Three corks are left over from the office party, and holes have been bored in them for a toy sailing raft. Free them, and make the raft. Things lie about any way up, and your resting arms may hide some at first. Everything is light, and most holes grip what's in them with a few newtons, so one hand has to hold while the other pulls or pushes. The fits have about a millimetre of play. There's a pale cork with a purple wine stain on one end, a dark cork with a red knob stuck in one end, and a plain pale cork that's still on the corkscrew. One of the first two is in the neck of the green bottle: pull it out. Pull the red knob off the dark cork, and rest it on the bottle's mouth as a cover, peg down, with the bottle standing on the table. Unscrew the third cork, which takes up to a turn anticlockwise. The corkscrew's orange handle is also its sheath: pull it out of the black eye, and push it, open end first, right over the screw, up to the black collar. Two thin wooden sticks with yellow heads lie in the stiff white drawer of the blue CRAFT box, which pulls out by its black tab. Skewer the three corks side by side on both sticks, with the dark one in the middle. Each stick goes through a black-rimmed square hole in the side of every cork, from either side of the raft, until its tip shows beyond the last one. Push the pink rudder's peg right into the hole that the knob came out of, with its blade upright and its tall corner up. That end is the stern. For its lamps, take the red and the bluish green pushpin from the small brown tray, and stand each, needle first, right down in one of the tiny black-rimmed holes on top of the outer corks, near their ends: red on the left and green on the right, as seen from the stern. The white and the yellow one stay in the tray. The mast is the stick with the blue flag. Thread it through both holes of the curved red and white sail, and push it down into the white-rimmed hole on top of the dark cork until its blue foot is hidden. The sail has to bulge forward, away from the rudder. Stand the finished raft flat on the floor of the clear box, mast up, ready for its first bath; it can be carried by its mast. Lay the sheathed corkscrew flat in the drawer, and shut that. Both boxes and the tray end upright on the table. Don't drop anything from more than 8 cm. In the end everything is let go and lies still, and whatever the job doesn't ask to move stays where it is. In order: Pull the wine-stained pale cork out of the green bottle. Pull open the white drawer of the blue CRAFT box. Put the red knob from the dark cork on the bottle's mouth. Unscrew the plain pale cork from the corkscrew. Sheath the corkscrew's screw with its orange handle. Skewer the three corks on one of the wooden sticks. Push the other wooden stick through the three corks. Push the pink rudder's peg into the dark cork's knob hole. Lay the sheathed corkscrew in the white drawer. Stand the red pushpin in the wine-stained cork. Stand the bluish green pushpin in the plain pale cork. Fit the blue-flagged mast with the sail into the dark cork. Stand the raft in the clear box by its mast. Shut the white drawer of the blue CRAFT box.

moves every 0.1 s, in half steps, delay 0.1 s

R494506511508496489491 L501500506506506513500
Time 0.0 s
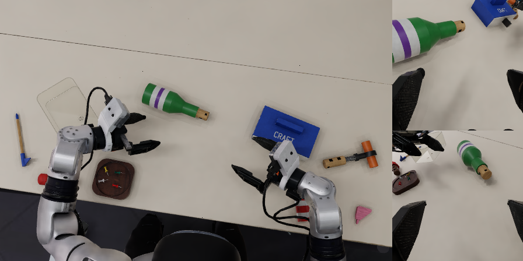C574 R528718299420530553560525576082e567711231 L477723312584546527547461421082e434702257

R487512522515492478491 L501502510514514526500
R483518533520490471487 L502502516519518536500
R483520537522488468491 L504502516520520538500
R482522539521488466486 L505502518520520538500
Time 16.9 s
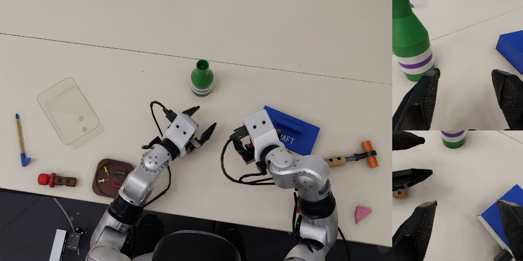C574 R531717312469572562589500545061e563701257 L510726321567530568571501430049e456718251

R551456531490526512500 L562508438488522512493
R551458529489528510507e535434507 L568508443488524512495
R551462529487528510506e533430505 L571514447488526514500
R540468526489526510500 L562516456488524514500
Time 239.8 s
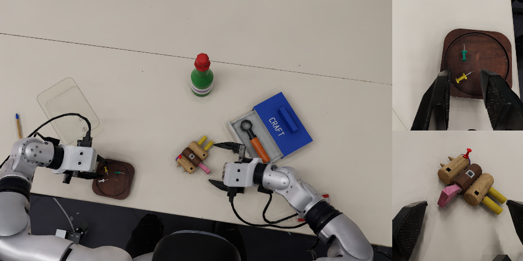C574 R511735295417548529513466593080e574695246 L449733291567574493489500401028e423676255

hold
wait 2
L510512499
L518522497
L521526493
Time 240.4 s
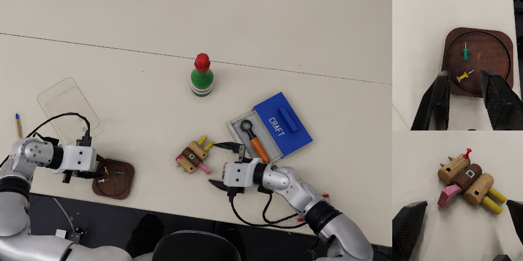C574 R511735295417548529513466593080e574695246 L449733291567574494491501400028e423676255

L519526491498504500491
L515522492498504500491
L515520494498504500495
L511516494
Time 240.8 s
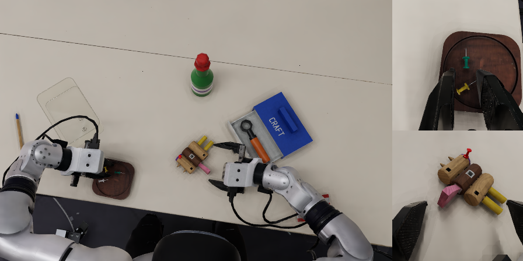C574 R511735295417548529513466593080e574695246 L453737291567574493489501401020e423678256

L513516492
L511514492
L509514493
L507512495
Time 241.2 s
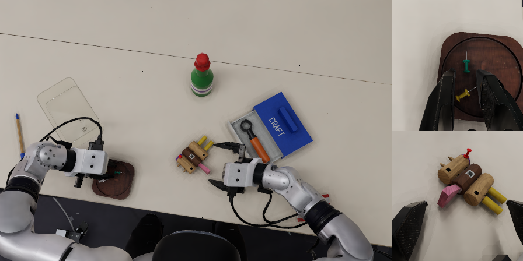C574 R511735295417548529513466593080e574695246 L454739290567574493489500401020e424679256

L505508495
L503506495
L503506495500502500480
L503506495500502500480
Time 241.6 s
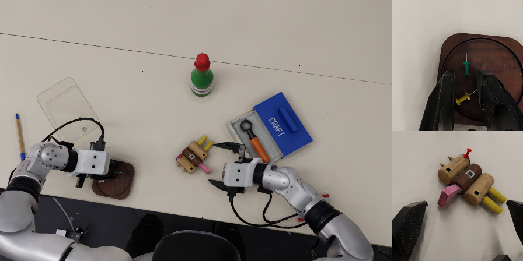C574 R511735295417548529513466593080e574695246 L455739290567574493489501401014e424679256

L501506496500500500492
L501504496498500500495
L502504498498500500495
L501504496498500500495
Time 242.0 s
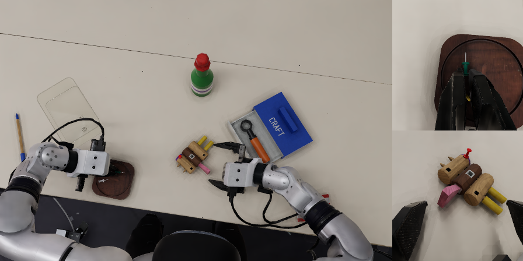C574 R511735295417548529513466593080e574695246 L455739290568573493489501401005e424679256

L501504496
L502504498
L499504496
L499504496
L501504496
L499504496
L499504496
L499504496
L501504496
L501504496
L501504496
L499504496
L499504496
L500482498502504502495
L501460496506508501495
L504456497517518504495
L511462506529526504495
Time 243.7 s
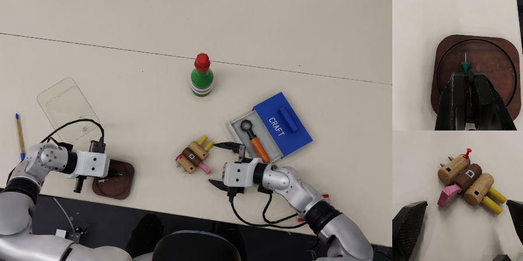C574 R511735295417548529513466593080e574695246 L454737289566575492487502401005e423677255

L515472508535534505495
L517476508537534507495
L522476509537534507495
L524476509537534507495
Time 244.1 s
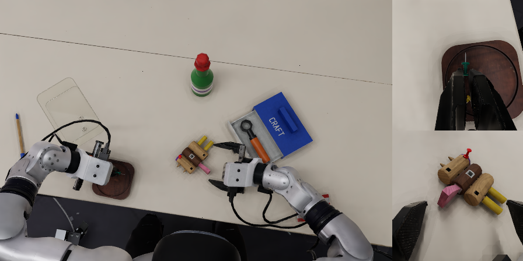C574 R511735295417548529513466593080e574695246 L456734289562579495470518406005e423673254

L528474512537536507495
L530476512537536507495
L534476511535534507495
L536478509535534507495
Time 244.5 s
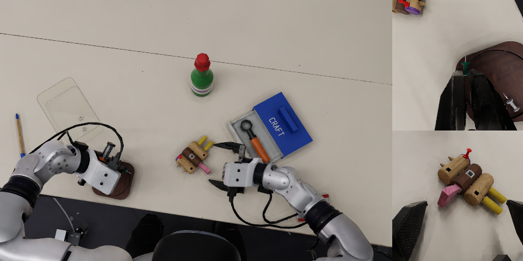C574 R511735295417548529513466593080e574695246 L461731290558582500451534420005e423671254

L538478513538532509495
L538478513538532509495
L541478514538534509495
L543480514536534509495
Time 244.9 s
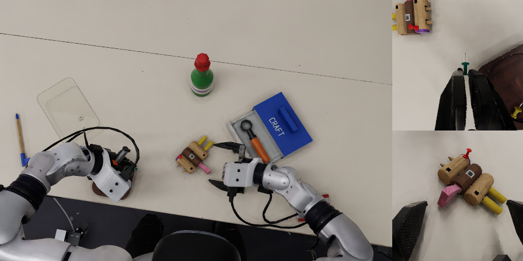C574 R511735295417548529513466593080e574695246 L467729292554584506436546439005e423670254

L546482513535532507495
L546482513535532507495
L548482513537532507495
L549482515538534509495
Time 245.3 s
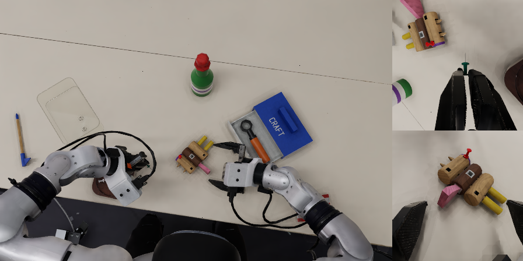C574 R511735295417548529513466593080e574695246 L475727293552584512424552462005e423671256

L548484513538534509495
L547484515536532509495
L544486514536532509495
L546486513538532509495
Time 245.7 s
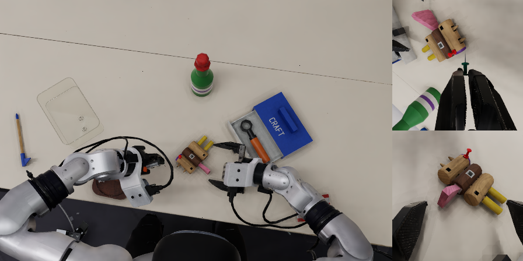C574 R511735295417548529513466593080e574695246 L484726295552583519417554488005e425674259

L544488514538532509495
L543486516538532509495
L541488514538532511495
L540492512536532511495
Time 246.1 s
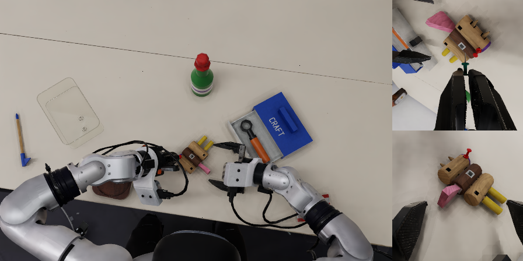C574 R511735295417548529513466593080e574695246 L492724297553581526415551515005e428678264

L538496509536532511495
L534496511536532511495
L532496509538532511495
L532496509538534511495
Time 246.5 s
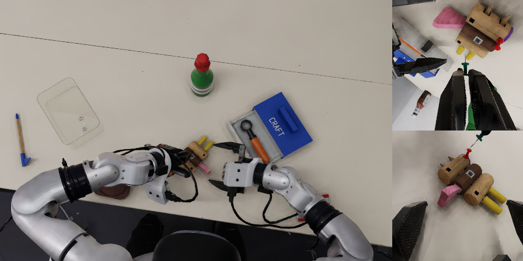C574 R511735295417548529513466593080e574695246 L499724298554578532418541539005e431681268

L529498508538534511495
L527498508538534511495
L524500509538532509495
L522500509538532509495
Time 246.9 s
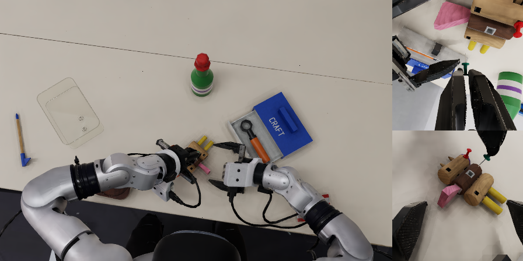C574 R511735295417548529513466593080e574695246 L504725299557573537426527562005e434683270

L517502508538534511495
L513504504538534511495
L507506505529526508495
L507508503521518505495
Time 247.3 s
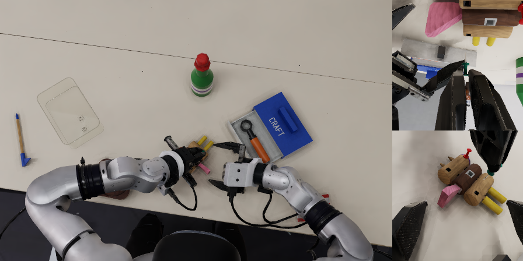C574 R511735295417548529513466593080e574695246 L507727300561568540438510578005e435685271

L505510503515512504495
L503510506512508502495
L501506506510506502495
L503500504506504501495
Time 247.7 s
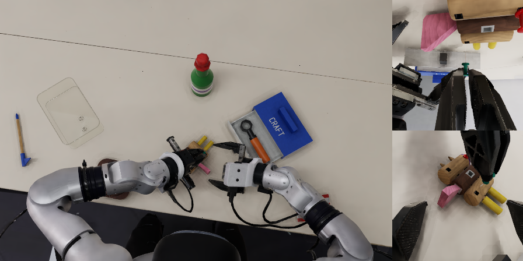C574 R511735295417548529513466593080e574695246 L507730300563567540444503583005e435686271

L503496504
L503494504
L503494504
L503494504
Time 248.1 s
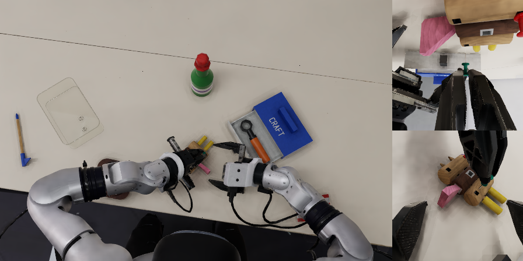C574 R511735295417548529513466593080e574695246 L507730300563566540445502583005e435687271

L503494504
L501494504
L500496502
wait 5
L500504500
L500510500498500502495
L498514498
L498520498495500505495
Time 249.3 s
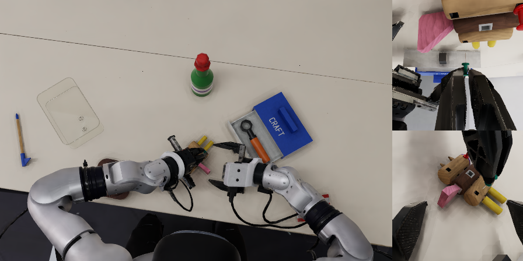C574 R511735295417548529513466593080e574695246 L507730301563566541445501583005e436687271

L498514498
L497512496
L497506496
L497506496
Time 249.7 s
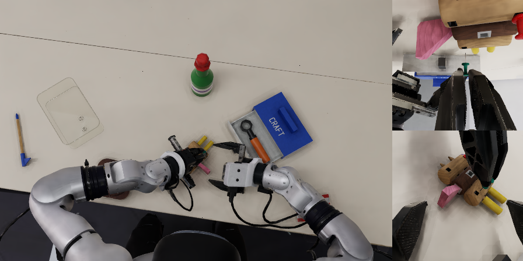C574 R511735295417548529513466593080e574695246 L507731301562567540445500584005e436687271

L497506496
L499506496
L500504498
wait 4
L500502500500500498495
L500504498
L500506500501500496495
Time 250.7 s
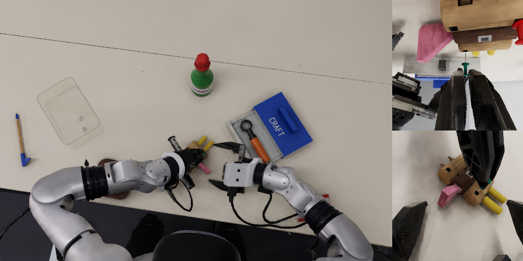C574 R511735295417548529513466593080e574695246 L507732300562568539445501584005e436687271

L500506500
L500510502
L500512502
L500516500
